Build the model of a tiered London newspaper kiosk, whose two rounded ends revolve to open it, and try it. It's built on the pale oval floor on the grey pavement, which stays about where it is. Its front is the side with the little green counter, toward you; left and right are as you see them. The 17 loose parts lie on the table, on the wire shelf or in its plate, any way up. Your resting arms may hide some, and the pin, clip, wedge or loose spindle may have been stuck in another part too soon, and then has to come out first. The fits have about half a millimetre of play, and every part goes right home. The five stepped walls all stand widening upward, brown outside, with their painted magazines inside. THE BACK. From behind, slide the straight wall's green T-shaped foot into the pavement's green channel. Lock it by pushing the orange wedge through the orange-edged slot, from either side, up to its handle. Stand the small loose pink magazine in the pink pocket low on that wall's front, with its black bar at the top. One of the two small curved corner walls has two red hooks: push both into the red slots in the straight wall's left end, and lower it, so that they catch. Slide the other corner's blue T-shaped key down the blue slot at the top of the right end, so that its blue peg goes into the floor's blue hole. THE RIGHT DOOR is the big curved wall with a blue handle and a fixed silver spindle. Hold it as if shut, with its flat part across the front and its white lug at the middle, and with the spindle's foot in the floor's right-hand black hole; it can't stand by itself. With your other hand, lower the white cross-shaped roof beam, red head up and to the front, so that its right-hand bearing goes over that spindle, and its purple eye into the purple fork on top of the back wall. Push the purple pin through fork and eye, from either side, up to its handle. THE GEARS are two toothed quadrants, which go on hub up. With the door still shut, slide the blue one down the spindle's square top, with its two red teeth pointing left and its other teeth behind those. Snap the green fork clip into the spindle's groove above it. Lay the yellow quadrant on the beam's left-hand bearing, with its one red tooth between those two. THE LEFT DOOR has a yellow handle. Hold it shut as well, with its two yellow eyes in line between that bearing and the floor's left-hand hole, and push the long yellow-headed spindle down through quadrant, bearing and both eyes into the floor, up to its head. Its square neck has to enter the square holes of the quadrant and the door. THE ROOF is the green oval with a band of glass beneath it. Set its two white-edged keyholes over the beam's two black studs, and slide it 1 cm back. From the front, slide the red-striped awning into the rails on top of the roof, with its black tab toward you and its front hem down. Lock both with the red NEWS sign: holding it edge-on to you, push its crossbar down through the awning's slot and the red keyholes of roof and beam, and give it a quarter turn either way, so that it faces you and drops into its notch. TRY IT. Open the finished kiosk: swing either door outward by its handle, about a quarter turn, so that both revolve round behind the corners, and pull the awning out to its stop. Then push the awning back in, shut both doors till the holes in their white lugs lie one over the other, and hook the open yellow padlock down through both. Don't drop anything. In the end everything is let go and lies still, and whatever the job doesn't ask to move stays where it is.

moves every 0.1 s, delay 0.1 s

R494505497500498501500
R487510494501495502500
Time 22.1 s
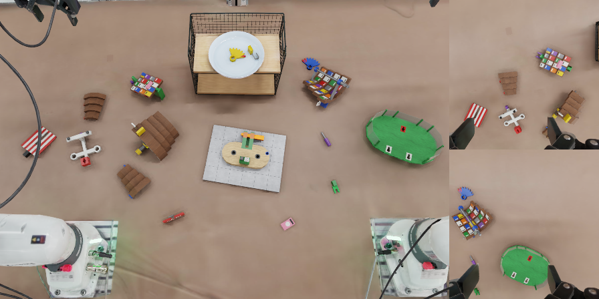C571 R637664404505600494600496506083e637597289 L385665397495600493599504488084e377597284

R476518488501491504486
R466524482502488506486
R459526476502487508483
R457525471503486508500
R458523468503486509495
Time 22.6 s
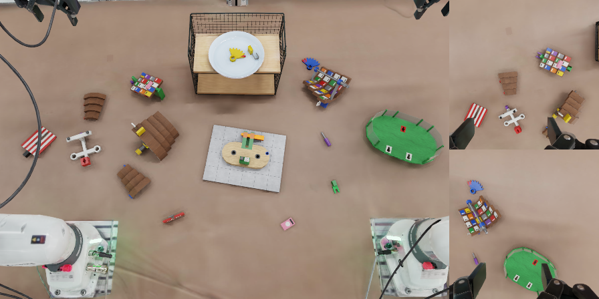C571 R628672403502600495598499518067e636597287 L385665397495600493599504488084e377597284

R459522468504486509500
R459522468504486509500
R460523469504486508500
R459523469504486508494
R459523469504485508494
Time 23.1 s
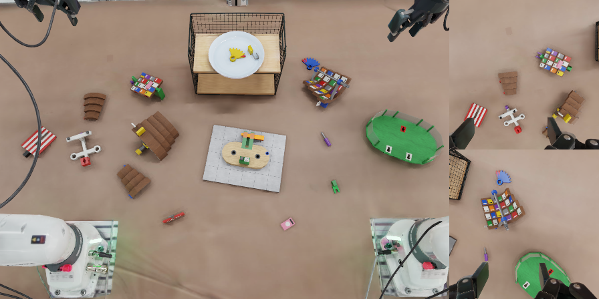C571 R613683395494600496593507535063e636595281 L385665397495600493599504488084e377597284

R460523470505485509487
R460523470505486509493
R461522470505486508491
R461522470505486508500
R461521471506486508500
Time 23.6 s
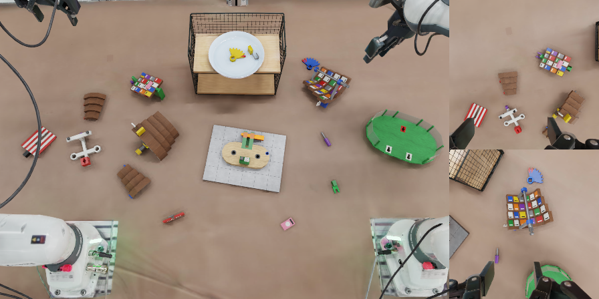C571 R597696386485599498583513554048e636594277 L385665397495600493599504488084e377597284

R461521471506487508500
R461521471506487508490
R462521471506487508490
R462521472506486508490
R462520473506486507500
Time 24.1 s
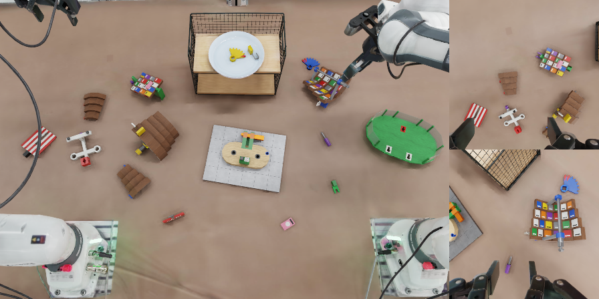C571 R583706379478598501572516567038e635594275 L385665397495600493599504488084e377597284

R462521474507487507500
R462522475507487507500
R462523475507487507500
R462525476506487507500
R462527478506487506500
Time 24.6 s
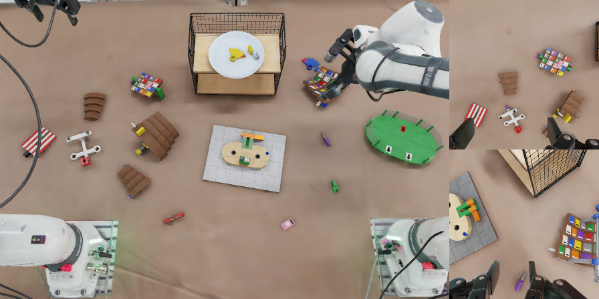C571 R567716369469595504556516581037e632594276 L385665397495600493599504488084e377597284

R461528480507487506500
R461529481507487505500
R461530481507487505500
R461530482507487505500
R462530482508487505500
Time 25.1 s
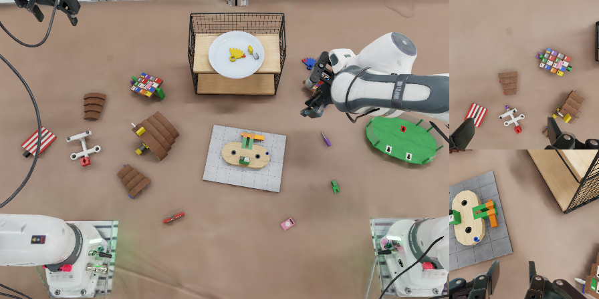C571 R554725361462592505542513590037e627595279 L385665397495600493599504488084e377597284

R462530482508487505500
R462530482508488504500
R461529483508488504500
R458528485508488505500
R463523490507490504500
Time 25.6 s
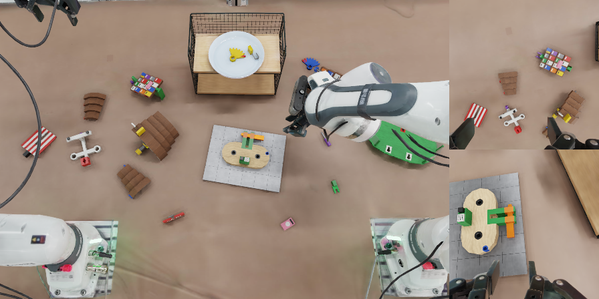C571 R540737352454589507524505597037e618599285 L385665397495600493599504488084e377597284

R469519495506492504500
R479511500504495502500
R486505504503498502500
R491500505
R493497504
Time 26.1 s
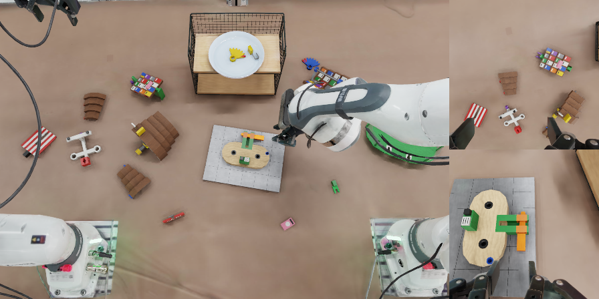C571 R533743349452587507517502599037e612602289 L385665397495600493599504488084e377597284

R494497503
R494497503
R495498502
R496499502
R498501501
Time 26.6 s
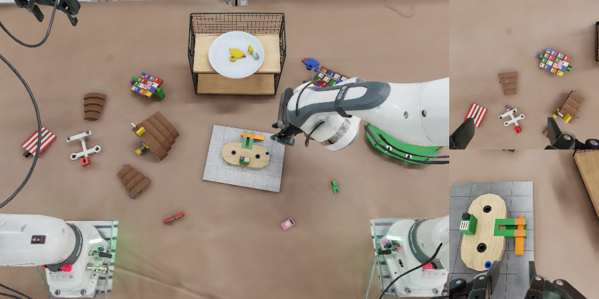C571 R532742350451587508517500598037e612602289 L385665397495600493599504488084e377597284

hold
hold
hold
hold
hold
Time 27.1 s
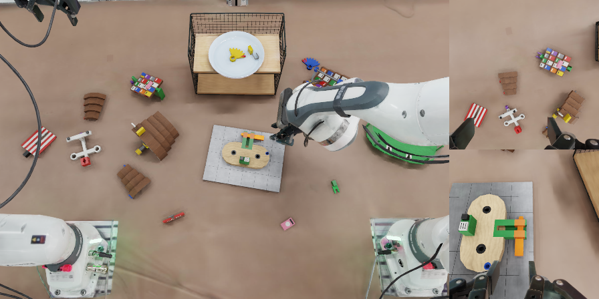C571 R532742350451587508517500598037e611602290 L385665397495600493599504488084e377597284

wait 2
R498504500
R496508500
R492517500
R489524500501499501500
R487527501
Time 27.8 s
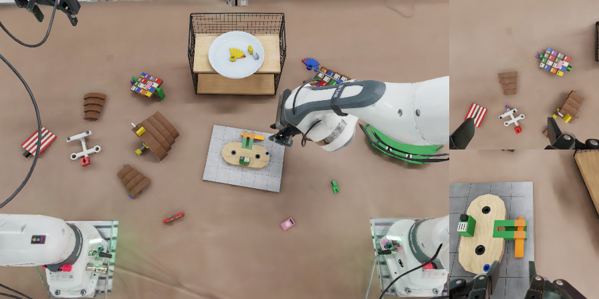C571 R531744350450586509518500598037e610603291 L385665397495600493599504488084e377597284

R487527502
R488522504
R489517505
R490513505
R491511504
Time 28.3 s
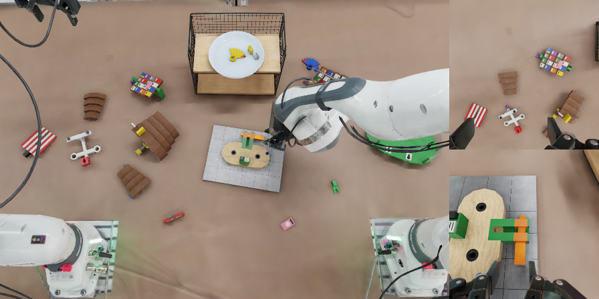C571 R527753350450586509517500599037e604608297 L385665397495600493599504488084e377597284

R492510503
R493510503
R494507502
R495505502
R497502501
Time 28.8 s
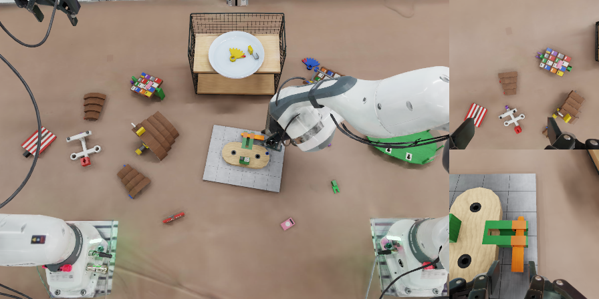C571 R525757351450586509517500599037e601611300 L385665397495600493599504488084e377597284

R498500501
hold
R499499501
hold
R499499501500500500462
R500499500500500500462
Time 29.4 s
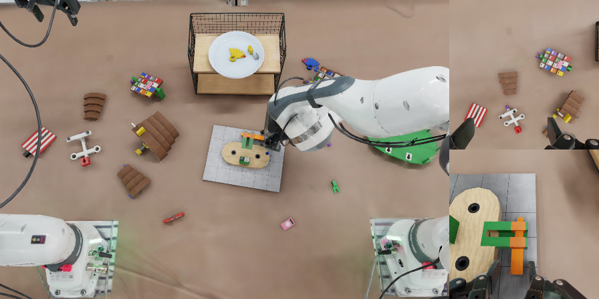C571 R524758351450586509517500599036e600612301 L385665397495600493599504488084e377597284

R500499500500500500464
R500500500500500500480
R500500500500500500484
R500500500500500500484
R500500500500500500484
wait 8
R504500500
R506500499
R508500499
R510500498
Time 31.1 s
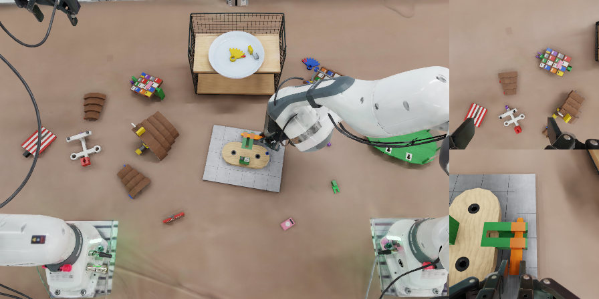C571 R524758351450586509517499599015e600612301 L385665397495600493599504488084e377597284

R513500498
R514500497
R517500497
R500500500
hold
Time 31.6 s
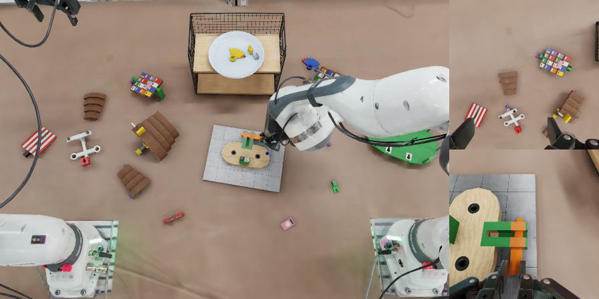C571 R524758351450586509517499599015e600612301 L385665397495600493599504488084e377597284

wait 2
R502500500
R503500500
R506500499
R508500498
R510500498
R511500498
R511500498
R511500498
R511500498
R511500498
R511500498
R511500498
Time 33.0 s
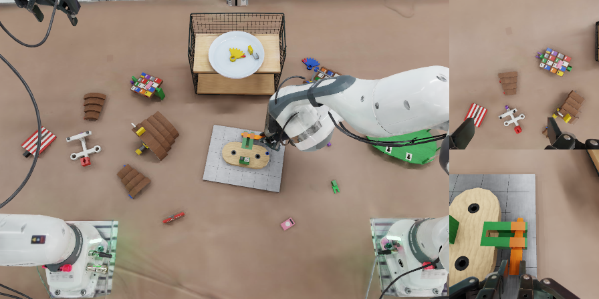C571 R524758351450586509517499599015e600612301 L385665397495600493599504488084e377597284

R511500498
R511500498
R511500498
R511499498
R511499497
R511498497
R511496497
R511495497
R510494498
R509494498
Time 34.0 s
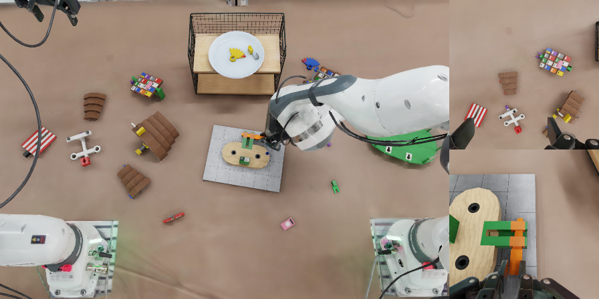C571 R525758351449586509517500599015e601612301 L385665397495600493599504488084e377597284

R507493498
R505493498
R504493498
R503493498
R502493499
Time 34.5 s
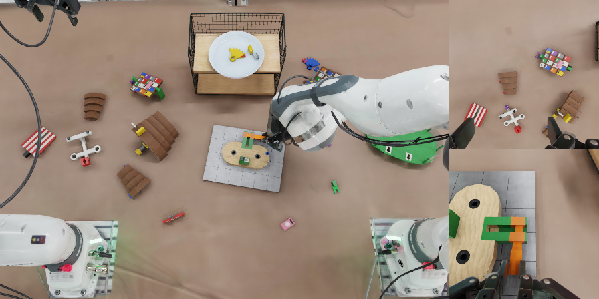C571 R526758351450586509516499599015e601611301 L385665397495600493599504488084e377597284

R501493499
R499493499
R498494499
R496494500
R496495500
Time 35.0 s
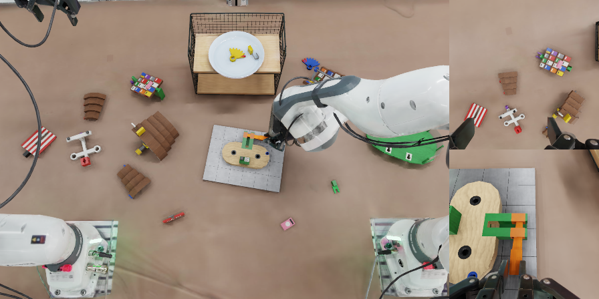C571 R528757350451587509517500599015e602611300 L385665397495600493599504488084e377597284

R496495500
R496495500
R496495500
R498497500
R500499500
R503500500
R506502500
R508501499
R511501499
R511501499
R512501499
R512501499
R511501500
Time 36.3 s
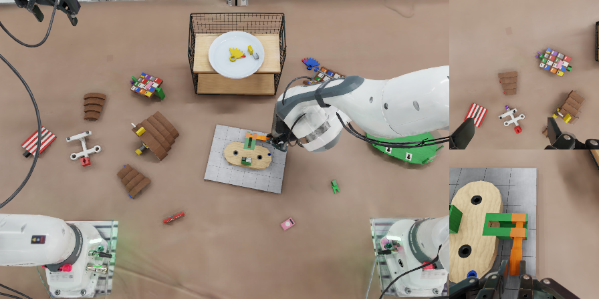C571 R530757350451587508517500599015e603610299 L385665397495600493599504488084e377597284

R512501500
R513501500
R512501500
R513501500
R513501500
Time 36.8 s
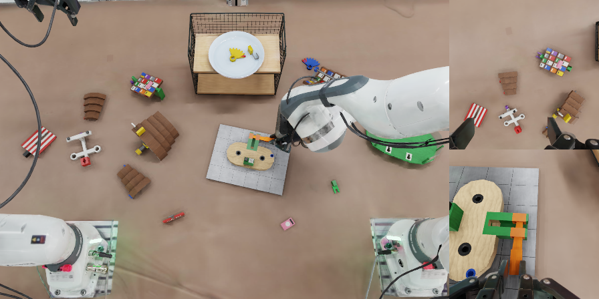C571 R533757349451587508517500599015e604609298 L385665397495600493599504488084e377597284

R512501501
R513501501
R513501501
R512501501
R510501502
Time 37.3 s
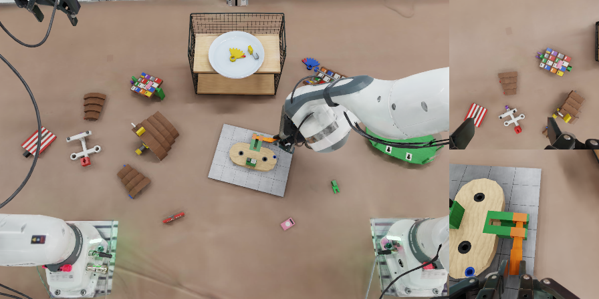C571 R536757348451587508517500599015e605608298 L385665397495600493599504488084e377597284

R508501502
R506501503
R505501503
R504501503
R504501503
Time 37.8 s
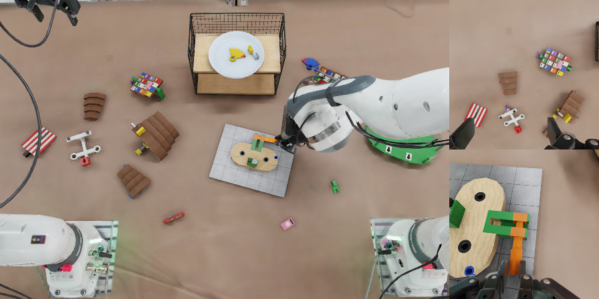C571 R537757348451587508517500599015e606607297 L385665397495600493599504488084e377597284

R504501503
R504501503
R503501503
R501501502
R500501502
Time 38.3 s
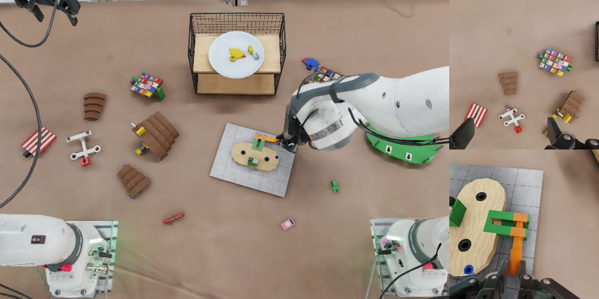C571 R538757348450586509516500599015e606607298 L385665397495600493599504488084e377597284

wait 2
R500502501
R500503501
R500505500
R500507500
R500508500
R500509500
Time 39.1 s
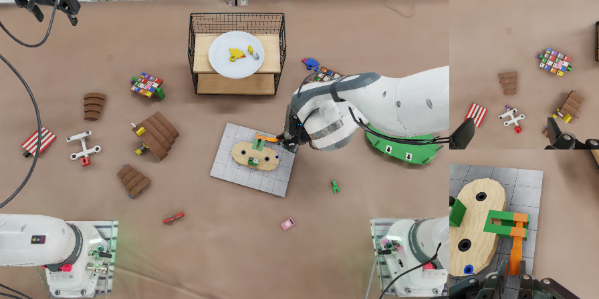C571 R538757348449586509517499599015e606607298 L385665397495600493599504488084e377597284

R499509500
R499509500
R499509500
R499509500
R499509500
R499509500
R499509500
R499509500
R499509500
R499508500
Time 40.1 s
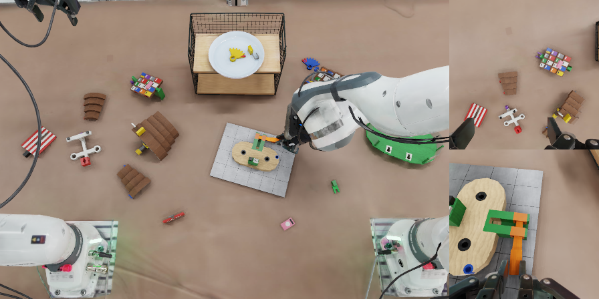C571 R538757348449586509517499599015e606607298 L385665397495600493599504488084e377597284

R499507500
R499506500
R499506500
R499505500
R499503500
R500501500
R500499500
hold
R500497500
R500498500
R500498500
R500498500
R500498500
R500498500
R500498500
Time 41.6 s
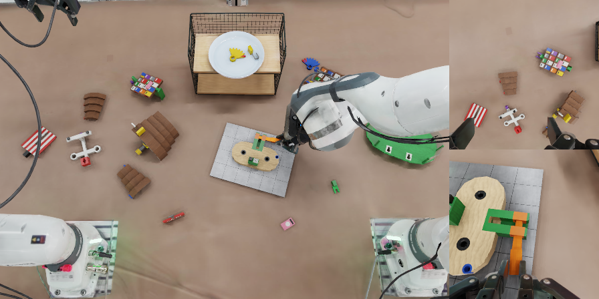C571 R538758349450586509516499599015e606608298 L385665397495600493599504488084e377597284

R500498500
R500498500
R501498500
R501498500
R501498500
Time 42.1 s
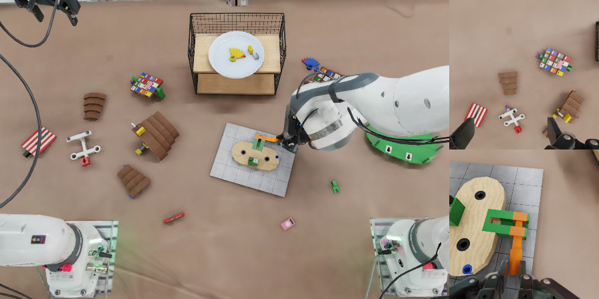C571 R538758349450586509516500599015e606608298 L385665397495600493599504488084e377597283

R501498500
R501498500
R501498500 L513497492503501499494
R501498500 L526494485505502498494
R501498500 L548490471509503497493
R501498500 L565486456512503495500
R501498500 L575484444513502495500
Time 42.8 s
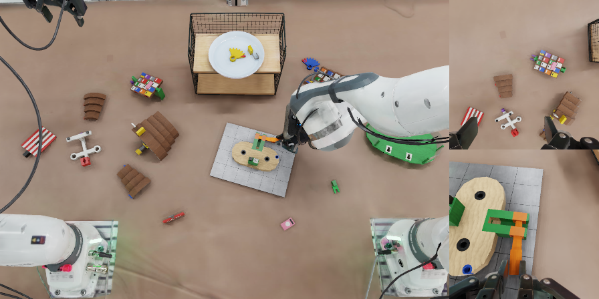C571 R538758349450586509517500599015e606608298 L396664395497600498599503484077e378596278

R501498499 L576484438513501495500
R501498500 L574488437512501496495
R501498500 L572492439511500496495
R501498499 L571496442510500496494
R501498499 L571498445509500495500
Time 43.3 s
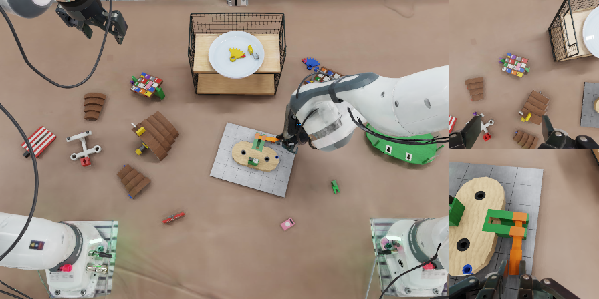C571 R538758349450586509517500599015e606608298 L424658377500599511598502480072e380594259

R501498499 L571499447509501495500
R501498499 L571499448509501495500
R501498499 L571500448509500496500
R501498499 L571501448509500496500
R501498499 L571502448509500496500
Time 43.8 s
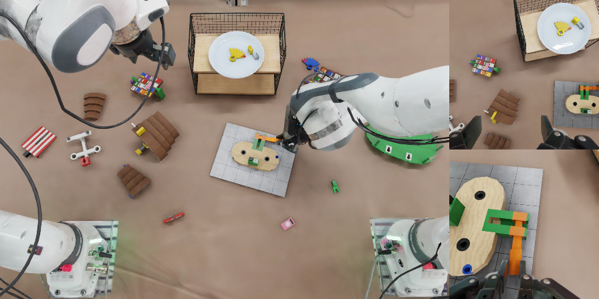C571 R538758349450586509517500599015e606608298 L454658358504598522597501477070e380594248

R500498499 L571504450509501495500
L569506451509501496500
L568508453509500496500
L564521458510500497500
L563533463510501498500
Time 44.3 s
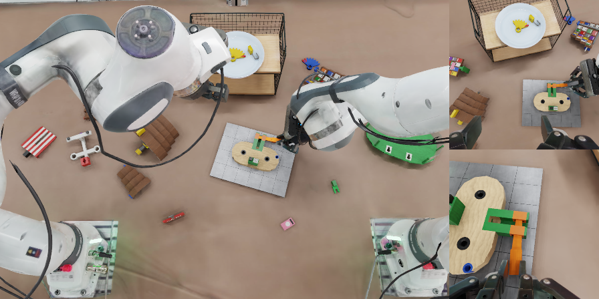C571 R539757349450586509517499599015e606607298 L486660336509594533597499475070e384595244

L553554472508501498500
L545570480506501498500
L532582490505501498500
L524588495504500499500
L520590496503500498500
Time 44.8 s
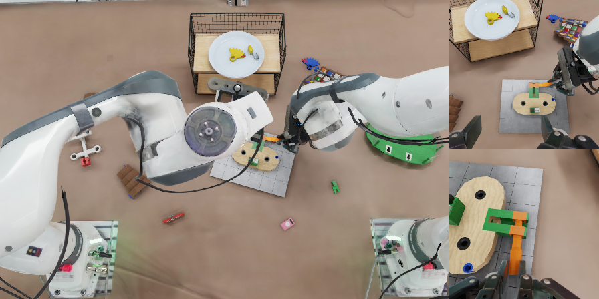C571 R539757349450586509517499599015e606607298 L502681326511590542596501473070e389596249

L521590495502501498500
L523590492501501497500
L526591489499502496500
L528594486497502496500
L529597485497502497500
